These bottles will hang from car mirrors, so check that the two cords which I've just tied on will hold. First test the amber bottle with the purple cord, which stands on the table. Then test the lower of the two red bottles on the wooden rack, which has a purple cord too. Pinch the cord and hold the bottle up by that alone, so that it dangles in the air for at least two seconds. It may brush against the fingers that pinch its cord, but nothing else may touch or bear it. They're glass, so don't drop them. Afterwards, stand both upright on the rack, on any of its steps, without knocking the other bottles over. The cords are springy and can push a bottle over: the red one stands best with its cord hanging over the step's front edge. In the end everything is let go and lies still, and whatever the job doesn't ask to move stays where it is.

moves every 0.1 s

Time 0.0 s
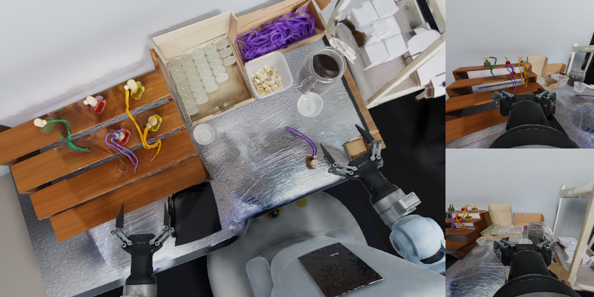C585 R573713282454528584588503547104e645658143 L453710240499528596600501500104e512665099

R500506502497501499495
R500512505494502497495
R499517507491503496486e518512519
R499521508488504494488e522516525
R495519504487503493481
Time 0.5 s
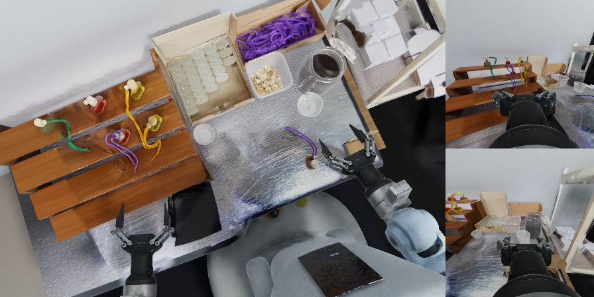C585 R574724284462545581591502542089e650663149 L453710240499528596600501500104e512665099

R495513502487504494486
R495512498487504495481e500521516
R494513495487504495487e502523520
R493512491487503494481
R493510490486504494487
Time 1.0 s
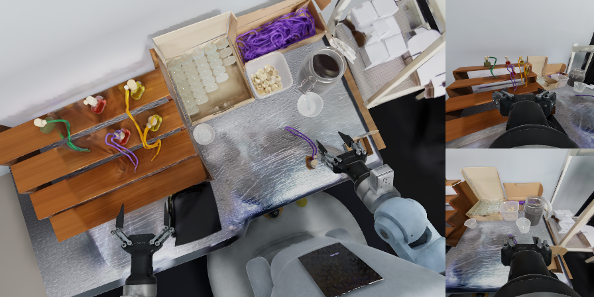C585 R573733281475569568594502533062e649674157 L453710240499528596600501500104e512665099

R492507488489504495481e540519562
R491503489493501495487
R491504488494500497492
R493503491495500498500e513508534
R496502494497500499500e510505526
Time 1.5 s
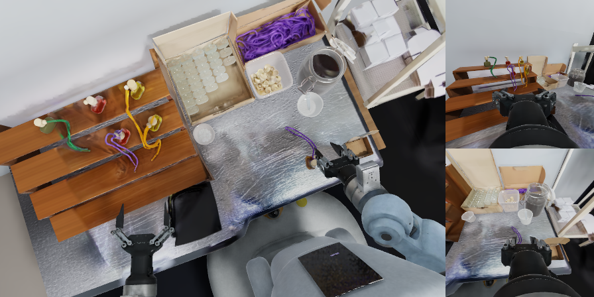C585 R571737276482579559596500529047e662680178 L453710240499528596600501500104e512665099

R496500497499500499494
R497502495498501499494
R496503493497501499500e502506515
R497503493497501499500e505504520
R497501496498500499500
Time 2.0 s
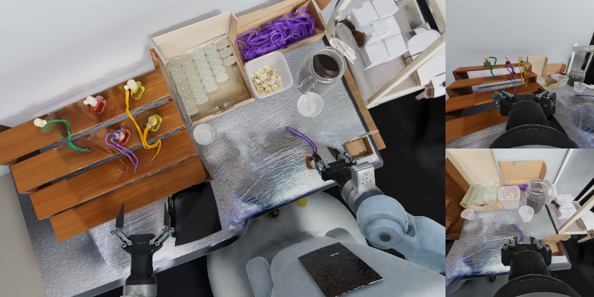C585 R570738273485582556596499528041e663682185 L453710240499528596600501500104e512665099

R497501497
Re502501506
Re503500506
hold
hold
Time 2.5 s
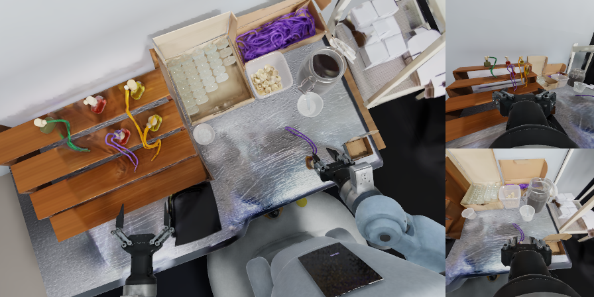C585 R569738272485582555596499528041e663683188 L453710240499528596600501500104e512665099

hold
R499506503
R498513507
R498517508e505503524
R499516507500501499500e507502530
R500513507
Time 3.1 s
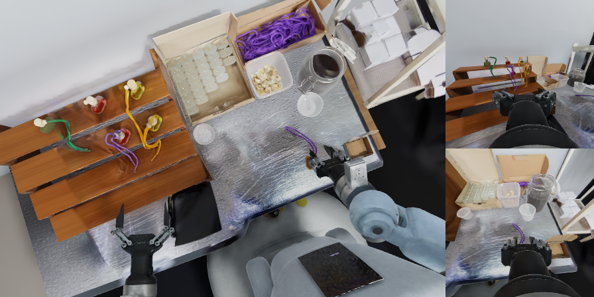C585 R568744275486582555596499527041e665683195 L453710240499528596600501500104e512665099

R498511505
R499509504e506499522
R499508503e508497526
R500507504
R499508503
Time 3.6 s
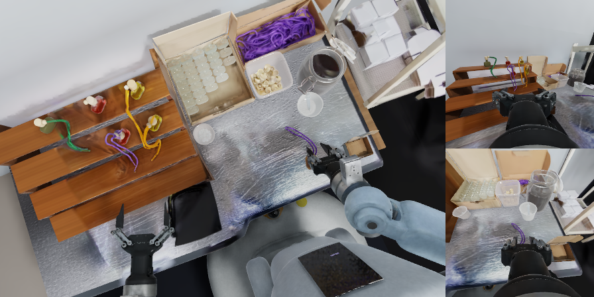C585 R568748277486582555596499527041e666683203 L453710240499528596600501500104e512665099

R499508503500501500500e502500515
R500505502e503498517
R501502501500500499460
R500500500500500499460
R500500500500500500470
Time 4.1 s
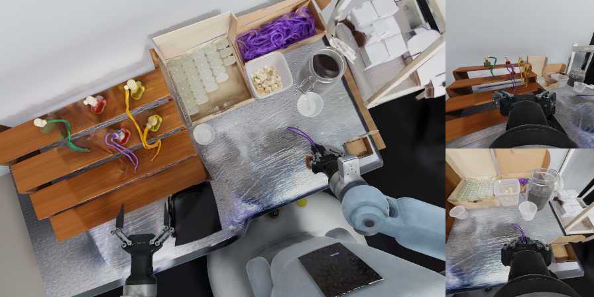C585 R568749278487582555597498526011e667683207 L453710240499528596600501500104e512665099

R500501500500500500489
R500501500500500500495
R501500500500500500495
R501500500500500500495
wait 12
R498492501
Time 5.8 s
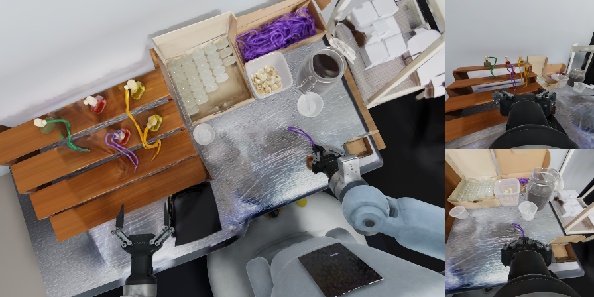C585 R568749278487582555597498526005e667683207 L453710240499528596600501500104e512665099

R497483502
R489475507503496502495
R482473511506492504495e511489525
R479474513509489505495e515484532
R476474514510487505495
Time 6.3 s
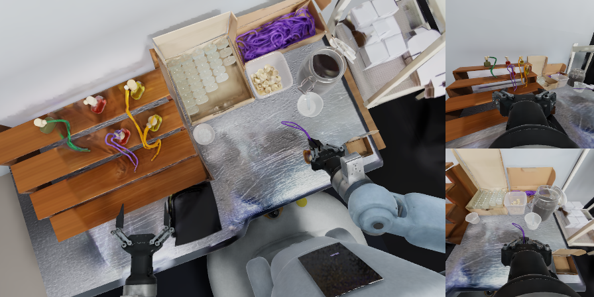C585 R561738281476576560593500537005e670679215 L453710240499528596600501500104e512665099

R475475512509487505495
R475475513510487505495
R476476513510488505495e508485526
R477477512509488504495e507485527
R482481511507490503495
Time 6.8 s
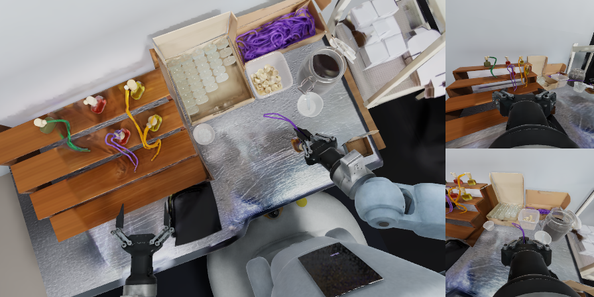C585 R549727287456564563582500557005e675672225 L453710240499528596600501500104e512665099

R487485508505493503495
R493492505503497501495
R498497503
hold
hold
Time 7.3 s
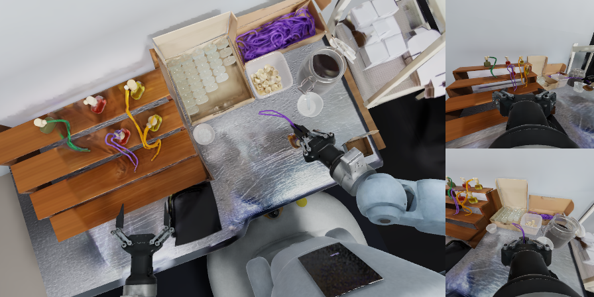C585 R547724288453561564580499560005e675671228 L453710240499528596600501500104e512665099

hold
hold
hold
hold
hold
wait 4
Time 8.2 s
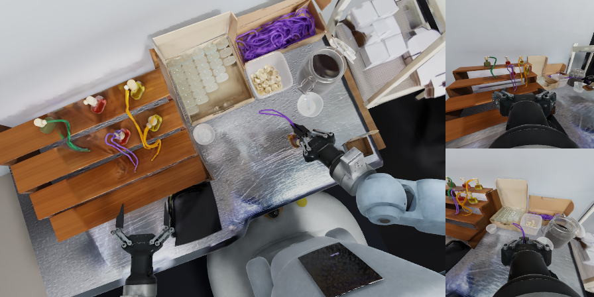C585 R546724288453561564580499560005e675671228 L453710240499528596600501500104e512665099

hold
hold
hold
hold
hold
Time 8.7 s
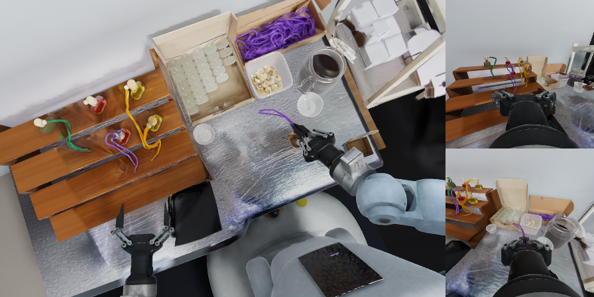C585 R546724288453561564580499560005e675671228 L453710240499528596600501500104e512665099

hold
hold
hold
hold
hold
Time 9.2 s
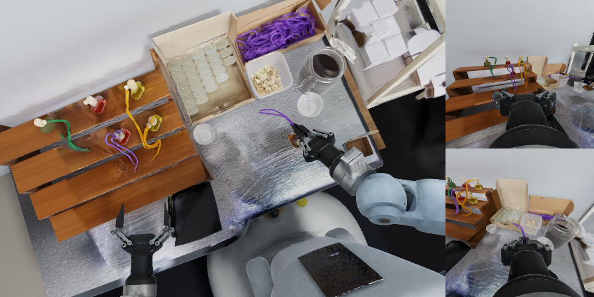C585 R546724288453561564580499560005e675671228 L453710240499528596600501500104e512665099

hold
hold
hold
hold
hold
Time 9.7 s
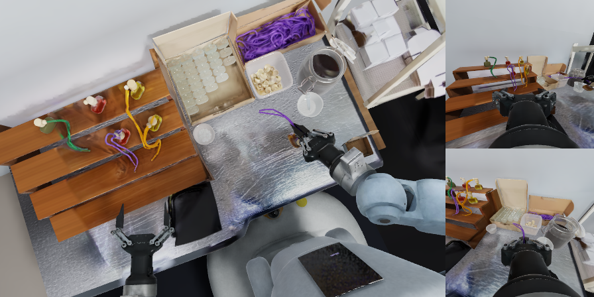C585 R546724288453561564580499560005e675671228 L453710240499528596600501500104e512665099

hold
R493500496500496500495
R486500492500492499495
R478500488500486497495
R472500486500482496495
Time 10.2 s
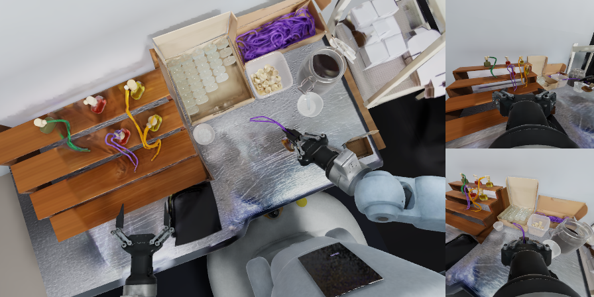C585 R540724284446563556570497572005e674672232 L453710240499528596600501500104e512665099

R469498486501481496495e491499529
R469498486501482497495e489499533
R469499485500481497496
R470500485500481496496
R470498487501482496496
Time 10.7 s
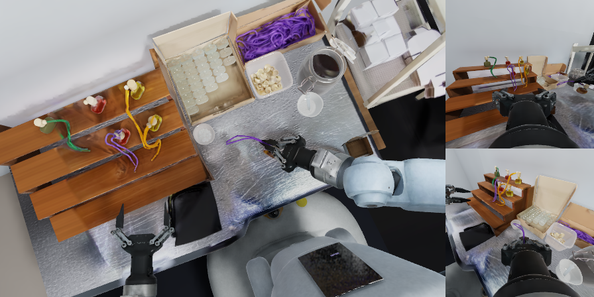C585 R524724274434567535542493591005e667672247 L453710240499528596600501500104e512665099

R469498486501482497496e478485553
R469499486501481496496
R470499487501481496496
R469499487501481496496
R470500487501481496496e463471550
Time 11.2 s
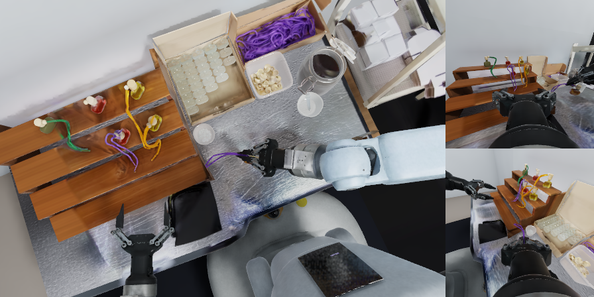C585 R511724266431571514512492599005e654664270 L453710240499528596600501500104e512665099

R470500488501481496496
R470500488501481496496
R470501488501481496496e455475534
R469501489501482496496
R469502491501482496496
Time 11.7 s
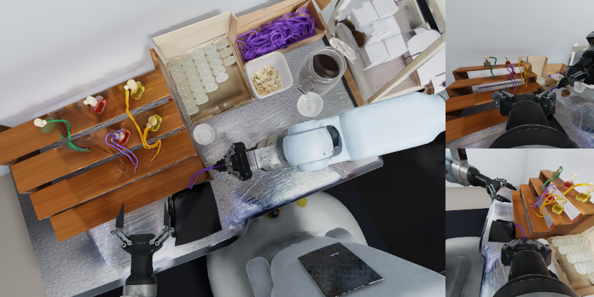C585 R494724255436576488473492596005e630651290 L453710240499528596600501500104e512665099

R469503490500482496496e447470524
R469504492501482496496e444465521
R470505494502482496496
R470506494501482496496
R469507494500482496496e441475504
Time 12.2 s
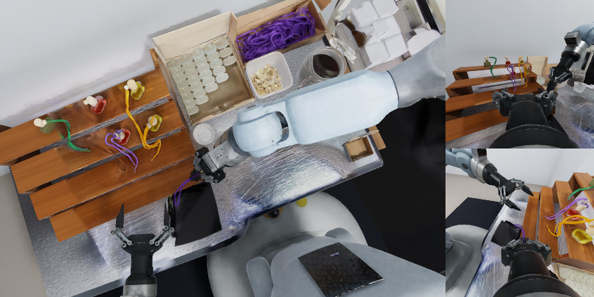C585 R482726248447579469444495583005e605639298 L453710240499528596600501500104e512665099

R469507495501483496496e442477499
R474507498501486497496
R481505499501490498496
R486508501501493498496
R488509499500494498496
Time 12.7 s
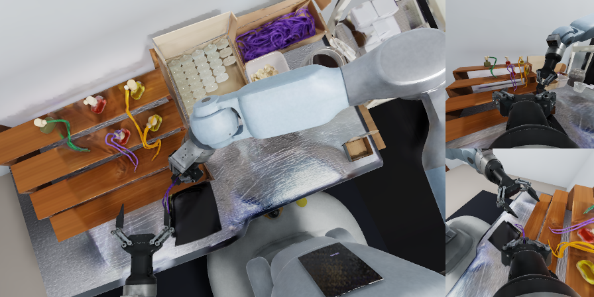C585 R470729245461582458425498566004e582633296 L453710240499528596600501500104e512665099

R491509500500495499496
R495505501
R498506500e499512498
R499507499e501515498
R499508498
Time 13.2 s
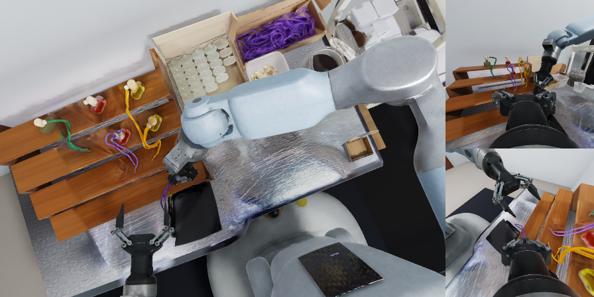C585 R469733245463582457423498563004e578636294 L453710240499528596600501500104e512665099

R499507500
R499507500
R499507499
R500504499e501510498
R501503499e502509499
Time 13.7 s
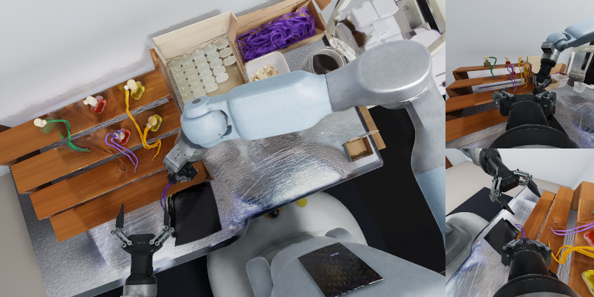C585 R468735245462582458423497563004e578639294 L453710240499528596600501500104e512665099

hold
hold
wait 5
R500500500500500500514
R500500500500500500506
R500499500500500500511 Le488491494
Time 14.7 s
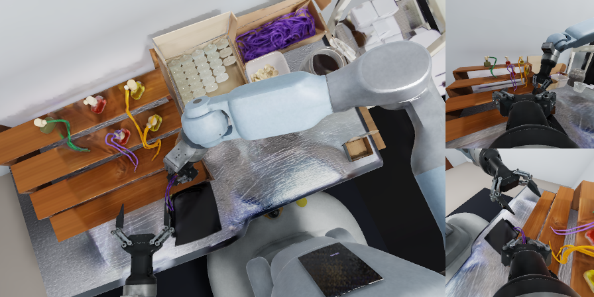C585 R468735245462582457423498564012e578640294 L453710240499528596600501501104e512665099

R500499501500500500506 Le485488493
R500499501500500500515 L502502499
R500499500500500500512e502506499
R502491504499503501513e511506502
R505484506498506501508 Le487490495
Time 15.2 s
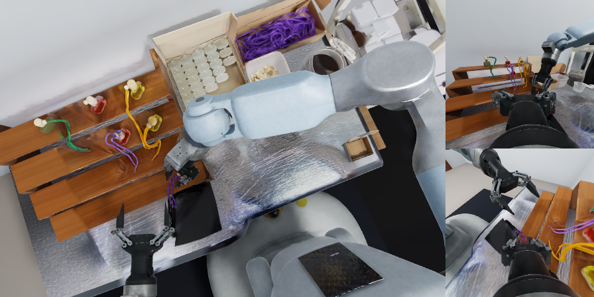C585 R469733246461582458425498566029e582641294 L453710240499528596600501501104e508663098

R511477510498509502513 L494496507500503500492e472495497
R516471510498511503510 L490495514498506500492
R515476508498508503506 L487494514499505501494
R517480502498507503500 L484491518499507501482
R521483502498508502500 L479491523498509500483
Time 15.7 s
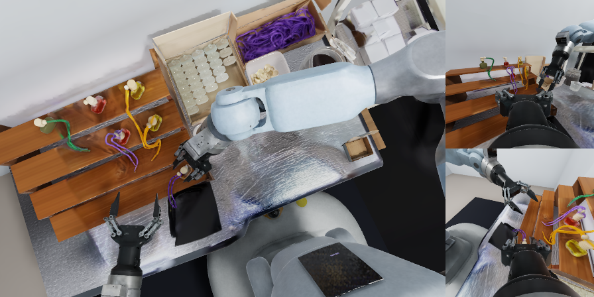C585 R476723251451579462437498578040e598640297 L449708247510530595599500490088e492664100

R526483502497509502500e540491503 L474486528499511502488
R516488499498505502500e523486503 L482491518499507501500
R517489500500505502500 L482492517499506501483
R518488502499506502500 L483493519498507500483
R519488501498506501500e526488500 L480491521499507501488
